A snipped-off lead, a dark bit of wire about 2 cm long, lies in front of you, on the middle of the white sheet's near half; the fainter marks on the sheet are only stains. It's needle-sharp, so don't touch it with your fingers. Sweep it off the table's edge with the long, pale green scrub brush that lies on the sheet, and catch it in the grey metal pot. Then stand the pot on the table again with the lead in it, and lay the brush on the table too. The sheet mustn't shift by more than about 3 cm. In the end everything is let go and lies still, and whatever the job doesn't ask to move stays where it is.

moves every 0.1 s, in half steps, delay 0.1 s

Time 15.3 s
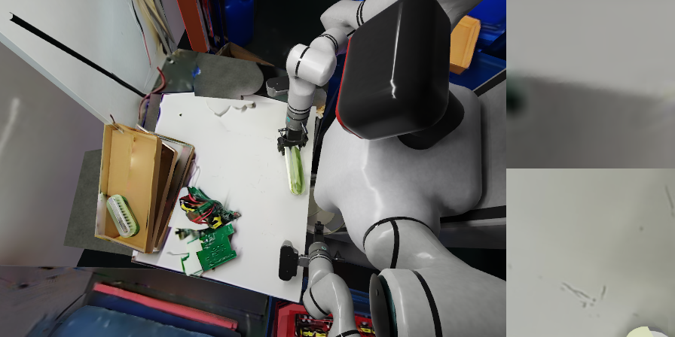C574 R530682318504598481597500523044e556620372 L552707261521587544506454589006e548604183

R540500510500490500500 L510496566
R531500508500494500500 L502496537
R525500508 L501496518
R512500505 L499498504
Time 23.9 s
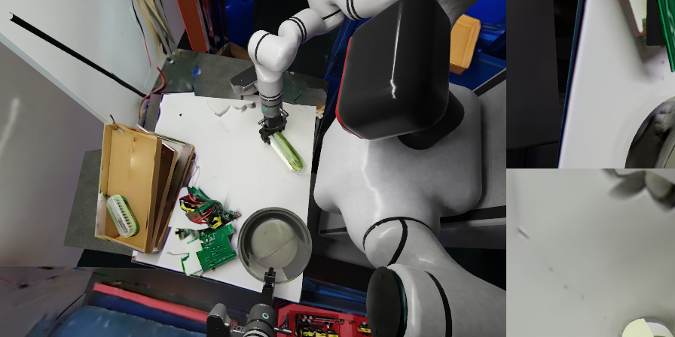C574 R516682328511598484581500559039e542611378 L512677228521587544505454589006e527569170

L498504499
L498504499
L498504499
L498504499
L498504499
L498504499
L498504499
L498504499
L498504499
R500498500500500500521 L497502497498500501526
R500498500500500500521 L497502497498500501526
R500494500500500500519 L498500494499500502521
R500492500500500500505 L498496492498500501505
R499472502 L493480481
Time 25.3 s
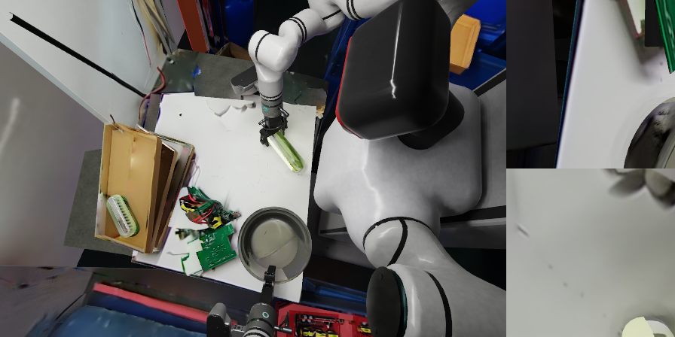C574 R516682328511598484581500559058e542610378 L512677228520587544505454589030e527568170

R499454504 L489462476
R497434505 L485444463
R497422505 L486432458
R497426503 L484436459
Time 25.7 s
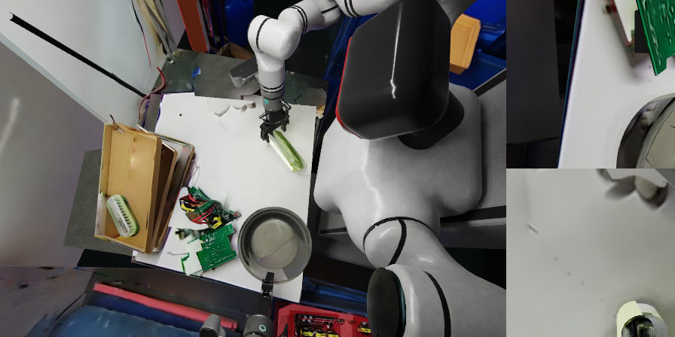C574 R516671328511598484581500558058e539608379 L509668224520587544506454588031e528562170

R499434504 L487444462
R499462504 L493470475
R499488504e490482509 L498492486
Re494486510 L500500494
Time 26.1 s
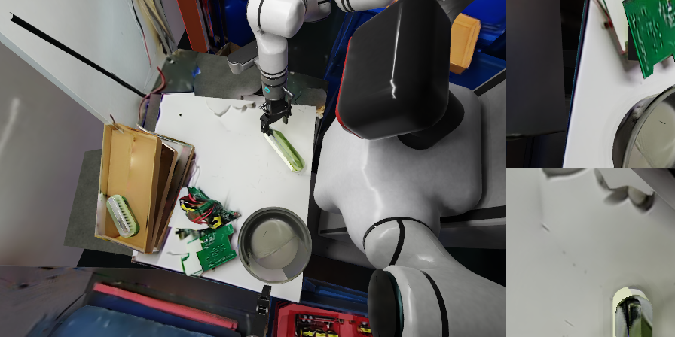C574 R516661328511598484581500559058e534604379 L507659219520588544505454589031e530554170

R497498503 L500500494
L499500496
L499500496
L499500496
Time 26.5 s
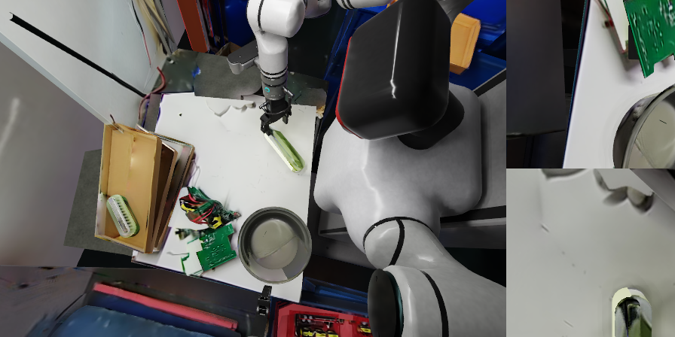C574 R516661328511598484581500559058e534602380 L507659219520588544505454589031e530554170

L499500496
L499500496
L499500496
hold
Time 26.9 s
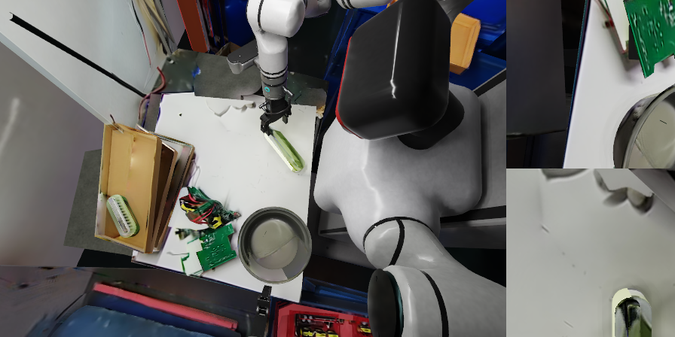C574 R516661328511598484581500559058e534602380 L507659219521588544505454589031e530554170

hold
hold
hold
hold
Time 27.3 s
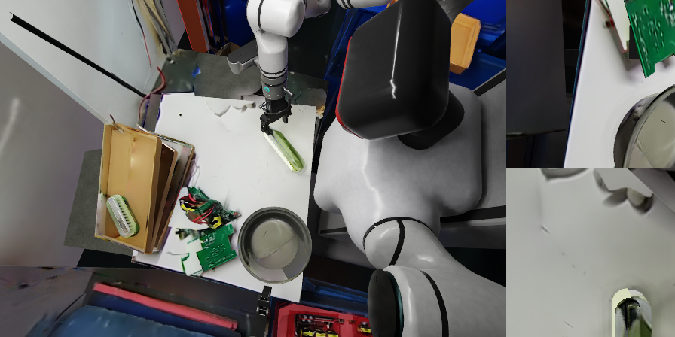C574 R516661328511598484581500559058e534602380 L507659219521588544505455589031e530554170

hold
hold
hold
hold
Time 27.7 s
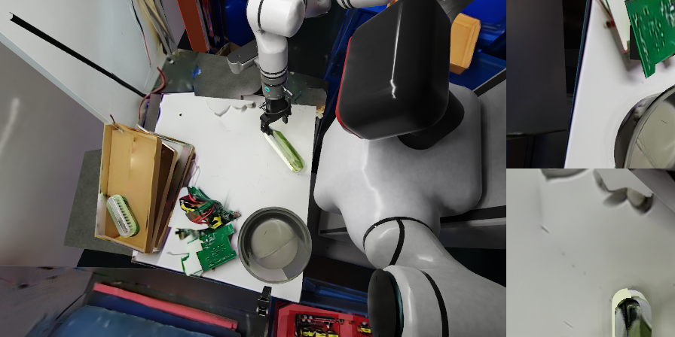C574 R516661328511598484581500559058e534602380 L507659218521588543505455589031e530554170

done
